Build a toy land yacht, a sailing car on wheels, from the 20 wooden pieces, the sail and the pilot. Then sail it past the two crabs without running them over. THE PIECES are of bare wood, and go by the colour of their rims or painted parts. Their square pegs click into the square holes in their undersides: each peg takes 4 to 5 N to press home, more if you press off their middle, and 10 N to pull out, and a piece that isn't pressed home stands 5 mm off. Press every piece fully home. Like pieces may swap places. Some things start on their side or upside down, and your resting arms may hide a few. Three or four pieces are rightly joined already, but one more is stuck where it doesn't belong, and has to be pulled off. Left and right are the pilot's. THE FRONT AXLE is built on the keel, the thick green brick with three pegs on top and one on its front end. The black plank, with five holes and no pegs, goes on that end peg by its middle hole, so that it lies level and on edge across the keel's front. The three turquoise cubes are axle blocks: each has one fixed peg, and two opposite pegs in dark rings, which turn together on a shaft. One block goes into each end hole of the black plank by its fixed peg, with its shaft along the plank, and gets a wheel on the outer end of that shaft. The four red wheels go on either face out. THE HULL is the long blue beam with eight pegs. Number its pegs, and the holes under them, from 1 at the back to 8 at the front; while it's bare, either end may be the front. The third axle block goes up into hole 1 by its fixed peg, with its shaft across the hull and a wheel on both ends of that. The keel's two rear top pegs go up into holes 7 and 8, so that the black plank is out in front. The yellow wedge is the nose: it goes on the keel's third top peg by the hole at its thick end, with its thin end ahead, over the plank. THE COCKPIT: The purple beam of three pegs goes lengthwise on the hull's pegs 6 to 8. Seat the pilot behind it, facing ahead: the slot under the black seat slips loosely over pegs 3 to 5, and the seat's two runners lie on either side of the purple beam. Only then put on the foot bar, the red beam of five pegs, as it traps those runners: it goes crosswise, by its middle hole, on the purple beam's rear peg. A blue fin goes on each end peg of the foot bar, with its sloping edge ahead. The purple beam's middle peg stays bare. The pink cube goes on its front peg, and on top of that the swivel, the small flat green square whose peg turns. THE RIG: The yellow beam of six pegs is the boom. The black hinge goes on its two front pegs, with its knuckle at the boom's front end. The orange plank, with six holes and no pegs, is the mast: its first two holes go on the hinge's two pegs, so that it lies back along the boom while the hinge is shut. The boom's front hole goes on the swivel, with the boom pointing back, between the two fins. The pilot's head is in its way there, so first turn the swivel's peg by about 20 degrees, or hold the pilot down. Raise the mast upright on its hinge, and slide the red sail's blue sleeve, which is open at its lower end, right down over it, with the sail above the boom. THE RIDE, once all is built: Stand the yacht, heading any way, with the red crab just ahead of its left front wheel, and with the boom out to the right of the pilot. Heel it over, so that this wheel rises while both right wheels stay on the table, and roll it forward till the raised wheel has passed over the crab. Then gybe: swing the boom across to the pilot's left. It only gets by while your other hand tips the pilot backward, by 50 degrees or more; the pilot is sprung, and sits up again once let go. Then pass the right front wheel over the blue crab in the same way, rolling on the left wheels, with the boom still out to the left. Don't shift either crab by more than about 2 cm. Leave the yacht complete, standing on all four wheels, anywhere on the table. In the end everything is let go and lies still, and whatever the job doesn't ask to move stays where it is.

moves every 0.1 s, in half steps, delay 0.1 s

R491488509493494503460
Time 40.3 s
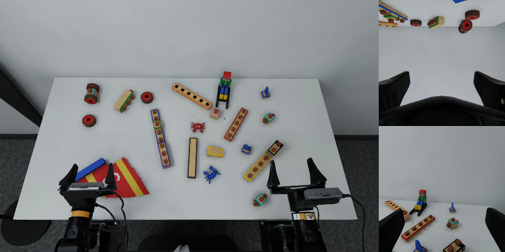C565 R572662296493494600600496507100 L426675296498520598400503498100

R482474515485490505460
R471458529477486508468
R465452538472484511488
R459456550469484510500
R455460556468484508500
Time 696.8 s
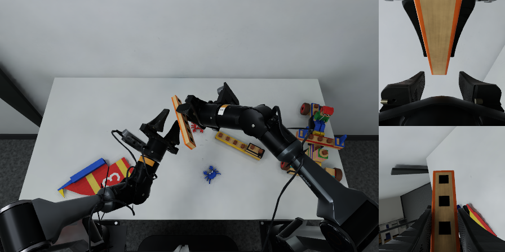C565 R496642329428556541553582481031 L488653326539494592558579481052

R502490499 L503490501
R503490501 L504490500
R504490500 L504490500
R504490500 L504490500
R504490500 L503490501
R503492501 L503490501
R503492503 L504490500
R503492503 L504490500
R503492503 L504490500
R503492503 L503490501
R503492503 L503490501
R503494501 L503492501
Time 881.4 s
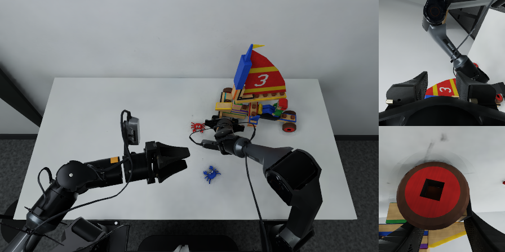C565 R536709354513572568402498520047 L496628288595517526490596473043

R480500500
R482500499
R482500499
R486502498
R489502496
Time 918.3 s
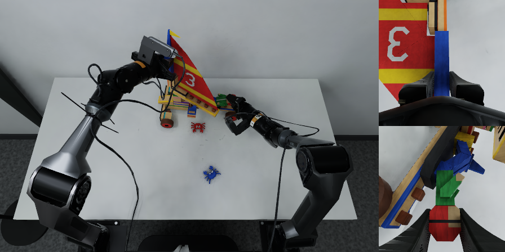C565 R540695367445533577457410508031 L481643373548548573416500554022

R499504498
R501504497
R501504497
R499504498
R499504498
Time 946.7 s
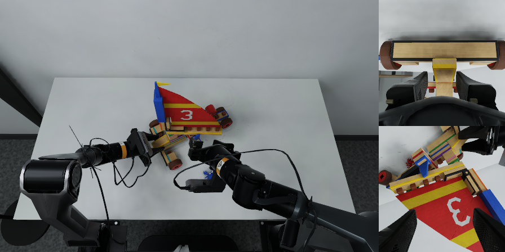C565 R513656307466567566409458496069 L471702328580548537456503590043

R572450480493520527500 L501508506
R565460479494518525500 L501508506
R557470481494516520500 L501508506
R550476484493514519500 L501510506
R534486489495510513500 L501510506
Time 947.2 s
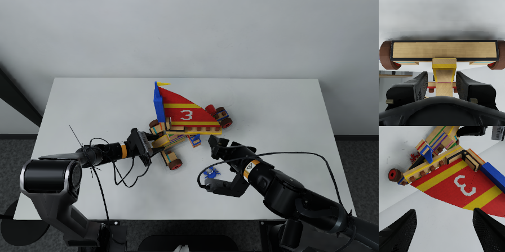C565 R525646304463563568417444507069 L471702328579548537456503590043

R529490491496508511500 L499508507
R526492490496508511500 L498506505
R526492490496508511500 L500504504
R524494491496508511500 L500506504
R523494492497508508500 L500506504
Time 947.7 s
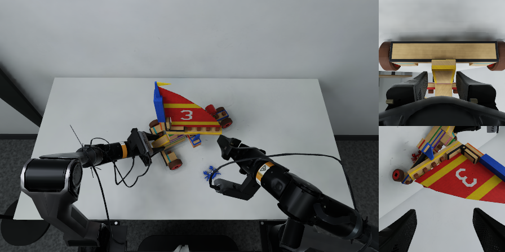C565 R529644302461562568421439511069 L471702328579548538456503590043

R523496492497506508500 L500504504
R523494492497506508500 L500504504
R519496494497506508500 L500506504
R514498496498504505500 L500506504
R510500498 L500504504
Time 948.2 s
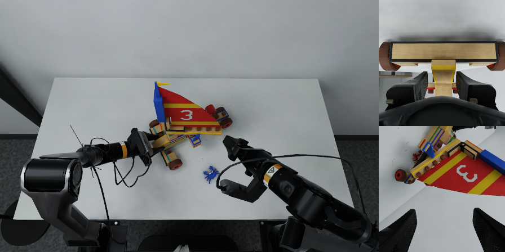C565 R532642300460562568424436513069 L471702328579548538456503590043

R508502498 L500504504
R506502499 L500506504
R506502499 L500506504
R506502499 L500504504
R506502499 L500504504
R506500499 L500504504
R504500500 L500506504
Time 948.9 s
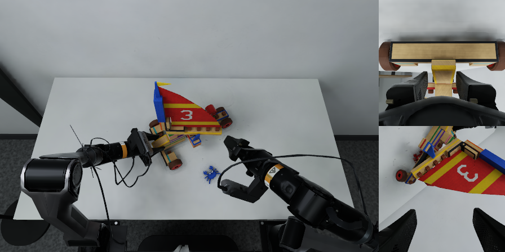C565 R533642300461562568424436514069 L471702328579548538456503590043

L500506504
L500504504
L499504503
L499504503
L501504502
L499504503
L499504503
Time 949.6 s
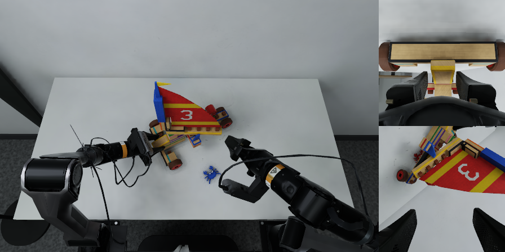C565 R533642300461562568425436515069 L471703329579548538456503590043

L499504503
L499504503
L499504503
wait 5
L512506508
L522514514
L521512512
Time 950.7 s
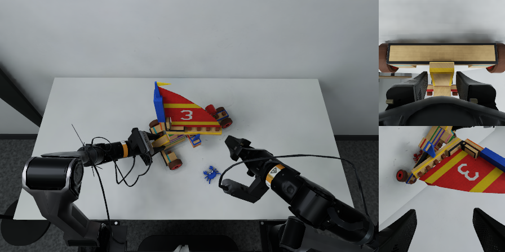C565 R533642300461561568425435515069 L472704330579549537456503590043

L518512511
L518510510
L518510510
L515510509
L514510507
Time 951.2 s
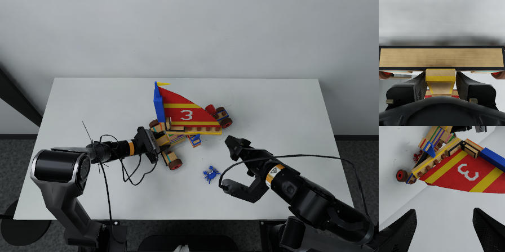C565 R533642300461561568425435515069 L476706332579549537455503589043

L512508508
L511506506
L510506507
L508504503
L503502501
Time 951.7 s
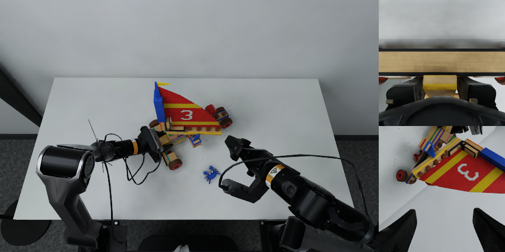C565 R533642300461561568425435515069 L479708333579549538455503589043

hold
hold
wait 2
L500500500502500499473
L500500500502500499473
L500500500500500500486
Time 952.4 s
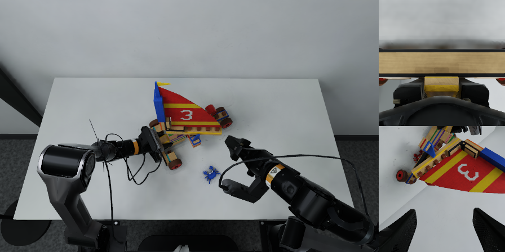C565 R533642300460561568425435515069 L479708333579549538455503589031

L500498500499498498486
L500500500499498498486
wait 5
L505484506502500499490
L510468513505502498490
L511454515505502502490
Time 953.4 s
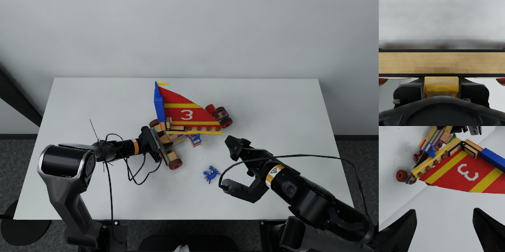C565 R533642300460561568425435515069 L479708333579549538455503589031

L512440517502502505490
L523436516502500508490
L535436519501498506490
L539444517503496503490
L535452515506496499490
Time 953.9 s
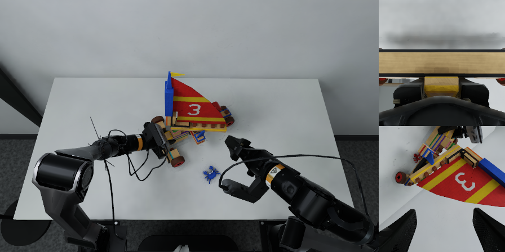C565 R533642300460561568425435515069 L482703335575555536454503589031

L528456514507498497490
L526458514507498497490
L522458514507498497490
L524458513509498496490
L524460513509498496490
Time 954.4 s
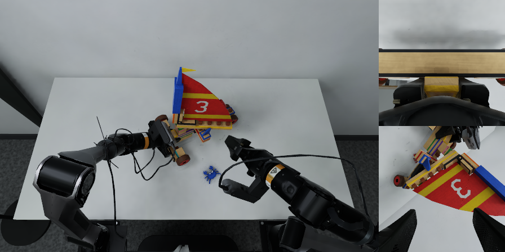C565 R533642300460561568425435515069 L486702335573557537452503588031

L524460513508498494490
L517460514508500494490
L512460512508500494490
L510462513508500494490
L510462513508500494490
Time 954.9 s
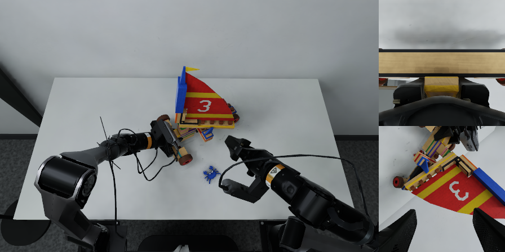C565 R533642300460561568425435515069 L488702335572558538451503587031

L510462513508500494490
L510460513508500494490
L510460513508500494490
L509464511508502494490
L508464512508502494490
L508464512508502494490
L509464511508502494490
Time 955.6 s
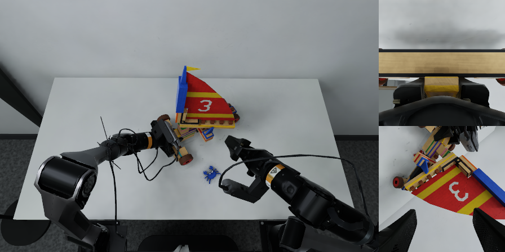C565 R533642300460561568425435515069 L488702335572558538451503587031

L509464509508502494490
L509464509508502494490
L509464509508502494490
L509464509508502494490
L508464512508502494490
L508464512508500494490
L509466509508502494490
L510468508508502494490
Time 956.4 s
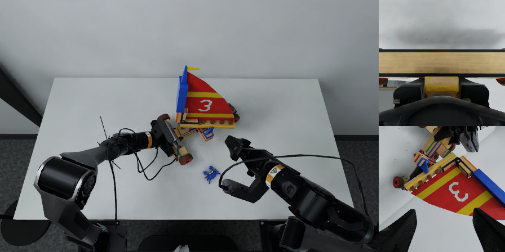C565 R533642300460561568425435515069 L488701336572558538451502587031

L509468509507500492490
L509468509507502492490
L519464509507500492490
L530458508507498490490
L544456511506496489490
L555454510506492489490
L570452510506488489490
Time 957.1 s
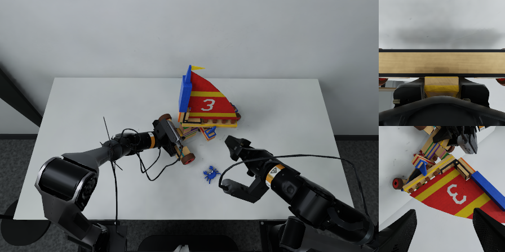C565 R533642300460561568425435515069 L491701336570559540450502586031

L584450510505486487490
L581450509507486486490
L577452509507486486490
L568452509509488485490
L564452510509490485490
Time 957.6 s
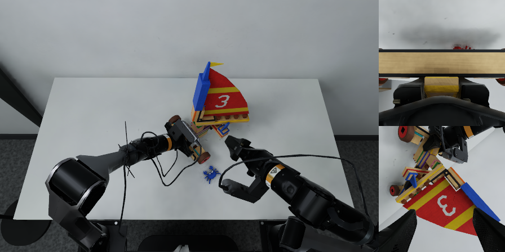C565 R533642300460561568425435515069 L502700335565560547440503580031

L558452511510490484490
L555452510511492486490
L551454510511492486490
L549452511513492485490
L547454512513492485490
